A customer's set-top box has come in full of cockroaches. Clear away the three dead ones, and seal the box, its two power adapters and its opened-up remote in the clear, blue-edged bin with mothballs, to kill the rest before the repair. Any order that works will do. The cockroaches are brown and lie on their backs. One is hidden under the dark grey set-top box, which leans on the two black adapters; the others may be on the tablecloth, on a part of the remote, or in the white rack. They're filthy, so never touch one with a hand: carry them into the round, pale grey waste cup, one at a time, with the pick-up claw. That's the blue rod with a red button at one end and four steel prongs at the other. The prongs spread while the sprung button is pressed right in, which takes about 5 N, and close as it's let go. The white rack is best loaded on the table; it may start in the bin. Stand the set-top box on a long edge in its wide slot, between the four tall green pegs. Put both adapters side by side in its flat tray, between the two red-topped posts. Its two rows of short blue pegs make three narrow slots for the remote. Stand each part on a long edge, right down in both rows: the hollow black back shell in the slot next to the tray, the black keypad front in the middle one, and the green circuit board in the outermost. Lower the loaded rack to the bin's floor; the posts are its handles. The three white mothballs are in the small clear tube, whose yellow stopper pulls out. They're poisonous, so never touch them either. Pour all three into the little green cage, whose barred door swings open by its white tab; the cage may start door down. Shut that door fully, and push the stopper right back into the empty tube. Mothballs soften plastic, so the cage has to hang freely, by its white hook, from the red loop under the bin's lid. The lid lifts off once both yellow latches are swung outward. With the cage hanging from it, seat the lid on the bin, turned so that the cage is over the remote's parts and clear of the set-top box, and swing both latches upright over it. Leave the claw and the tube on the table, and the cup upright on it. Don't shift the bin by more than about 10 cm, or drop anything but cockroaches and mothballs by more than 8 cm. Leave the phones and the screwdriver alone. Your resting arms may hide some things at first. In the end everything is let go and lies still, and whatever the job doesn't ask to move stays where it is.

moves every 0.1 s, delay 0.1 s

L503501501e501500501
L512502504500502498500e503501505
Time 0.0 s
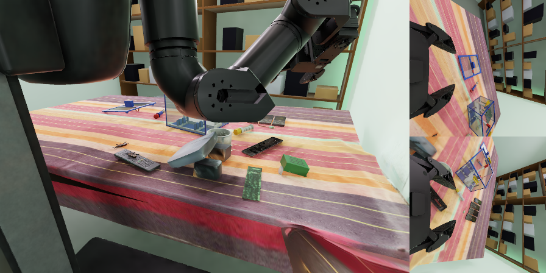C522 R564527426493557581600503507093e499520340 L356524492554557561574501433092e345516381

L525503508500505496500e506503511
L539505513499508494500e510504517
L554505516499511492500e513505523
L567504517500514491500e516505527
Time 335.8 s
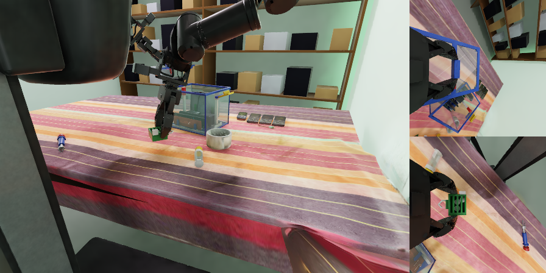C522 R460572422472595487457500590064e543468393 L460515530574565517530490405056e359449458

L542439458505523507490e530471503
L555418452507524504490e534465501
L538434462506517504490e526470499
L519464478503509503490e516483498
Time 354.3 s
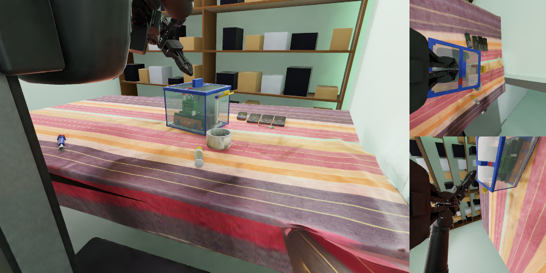C522 R451496469485542590403477494000e530427407 L486527487558572462444500417000e384459458

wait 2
L491504506502501503500e499499500
L468514523508501510500e494495501
L441523544513500517500e488490503
L421524556515499522500e484488503
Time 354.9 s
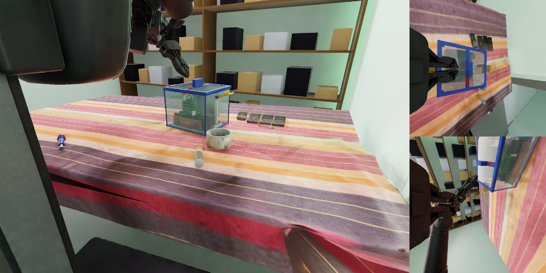C522 R451496469485542590403477494000e530427407 L478530493550580466443501418000e383458459

L421518553514498521500e485489502
L445508536509498514500e489492502
L475503515504499507500e495496501
L494501503
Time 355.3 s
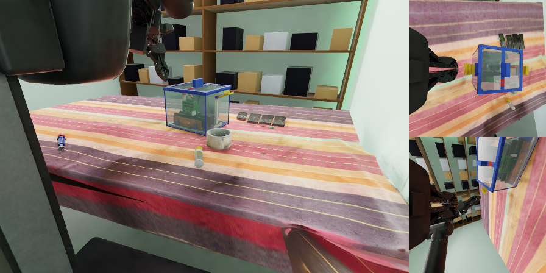C522 R451496469485542590403477494000e530427407 L453536510530594481444501417000e378454459

hold
hold
hold
R500499502501499499500e500499500
R500498505503496497500e502497497
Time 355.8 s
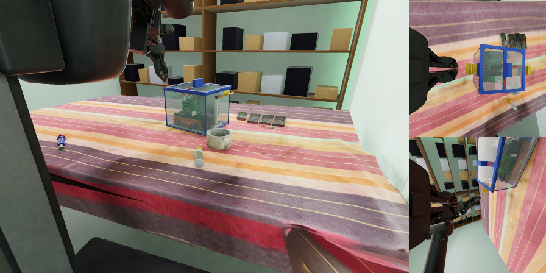C522 R450496469484541590403477494000e530426407 L452536510529594481444501417000e378454459

R501497510506492493500e505493493
R504498514508489490500e508490489
R508500516509486486500e510487486
R514507515508484483500e512484482
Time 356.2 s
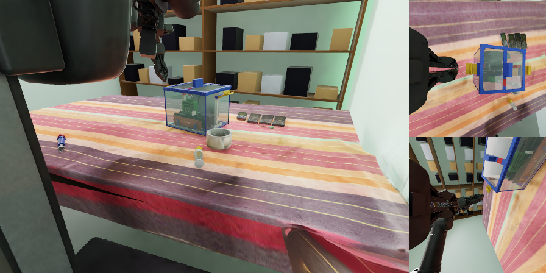C522 R450495472475536590403488478000e532424404 L452536510528594481444500417000e378454459

R521514513507482480500e513483479
R532524509504482477500e514483476
R545533505500483474500e514483474
R559540500496485473500e514484472
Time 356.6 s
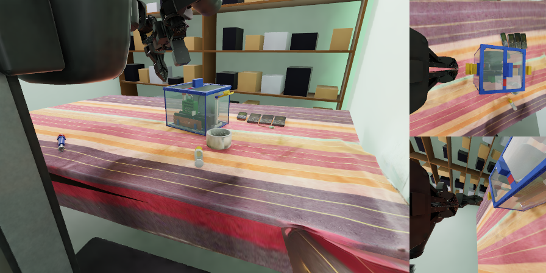C522 R457503475461539583414518451000e537418396 L452536510528594481444500417000e378454459

R572543495492488474500e513485471
R584545489489491474500e512487471
R592542483486494475500e511489472
R595537477485497478500e510492473
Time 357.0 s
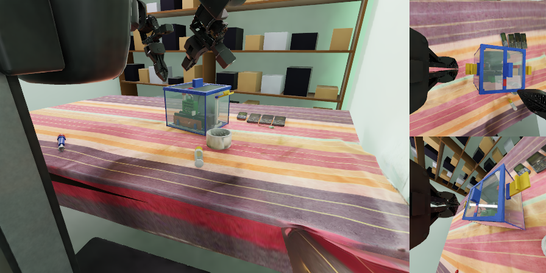C522 R491525469468568566439538431000e543412384 L452536510528594481444500417000e378454459

R591529474485500482500e509494475
R584523471485502484500e507495478
R570515473488503488500e505496482
R552509479491503491500e504498487
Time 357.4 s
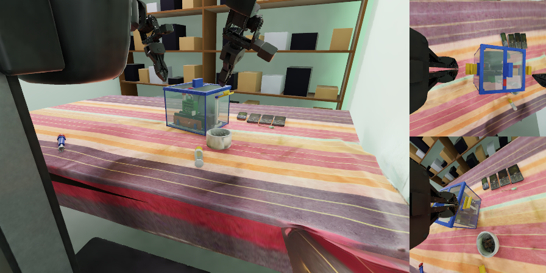C522 R520535459483584551447536423000e546410376 L452536510528594481444500417000e378454459

R533505487494502495500e502499492
R512500497e501499497
R504499500
hold
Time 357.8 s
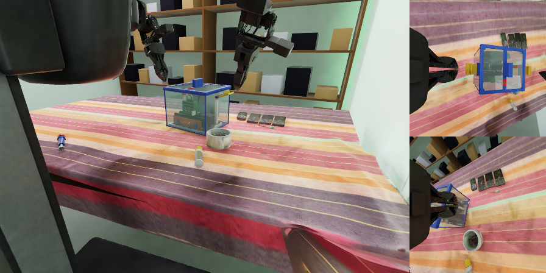C522 R531537454489589545448534422000e547410373 L452536510528594481444500417000e378454459

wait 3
R500502502 L502506499
R499505503 L504511497
R499507505 L506515495
R498507505 L507515494
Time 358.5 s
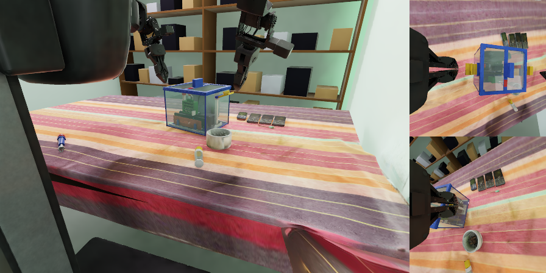C522 R531538454490589545448534422000e547411374 L453538510528594482444501417000e379455459

R498506505 L507515495
R498506505 L507515495
R498506504 L506513495
R497508506 L505507495
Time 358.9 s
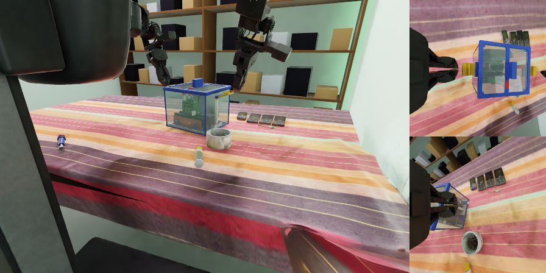C522 R531541456490588545448534422000e547413377 L455544508528594482444500417000e381457459

R496511507 L505502496
R496513509 L506499496
R497510506 L506499497
R495504505 L506495497
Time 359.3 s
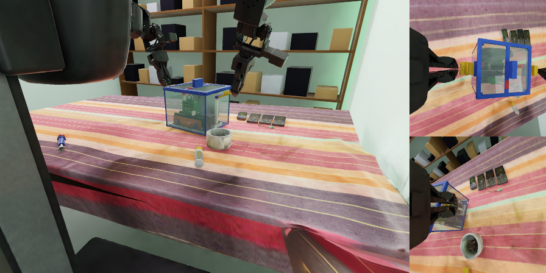C522 R530545458490589545448534422000e546415380 L456545507528594481444500417000e381458459

R493499505 L506492497
R494495505 L506490497
R495492503 L506490497
R495490503 L507490496
